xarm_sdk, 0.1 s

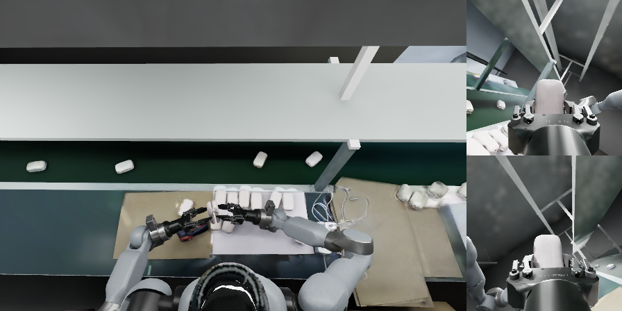R 334 75 266, 0 90 43, 83 24 -50, 57. L 326 107 267, 33 -93 16, -84 -22 50, 57. Camera 35 -13 1306, 47 2 -88, 1 -100 -2
right.set_servo_cartesian([334.3, 75.2, 266.0, -48.9, -48.7, -33.5])
right.set_gripper_position(475)
left.set_servo_cartesian([326.1, 107.2, 266.7, 72.7, -58.2, 34.7])
left.set_gripper_position(475)

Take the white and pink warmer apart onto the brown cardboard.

right.set_servo_cartesian([339.6, 66.1, 265.1, -49.3, -48.9, -33.7])
right.set_gripper_position(135)
left.set_servo_cartesian([323.7, 126.0, 265.7, 73.0, -58.2, 34.8])
left.set_gripper_position(131)
